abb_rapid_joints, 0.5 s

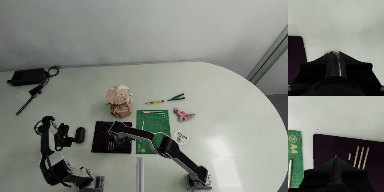R joints 64 135 110 -61 0 60, 204 131 50, 2 6 -100, -8 100 6, 3. L joints 36 85 54 -59 -1 36, 192 428 95, -1 0 -100, 2 100 0, 12. Camera -106 -19 1015, 56 0 -83, -2 -100 -2
T_ROB_R: MoveAbsJ [64.2,134.9,109.5,-60.8,-0.3,59.5], vmax, fine, tool0;
T_ROB_R: g_MoveTo 3.1;
T_ROB_L: MoveAbsJ [35.7,85.0,53.7,-58.8,-0.6,36.5], vmax, fine, tool0;
T_ROB_L: g_MoveTo 11.6;

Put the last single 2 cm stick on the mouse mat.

T_ROB_R: MoveAbsJ [67.9,141.4,117.3,-61.8,0.2,68.6], vmax, fine, tool0;
T_ROB_R: g_MoveTo 0.0;
T_ROB_L: g_MoveTo 12.0;
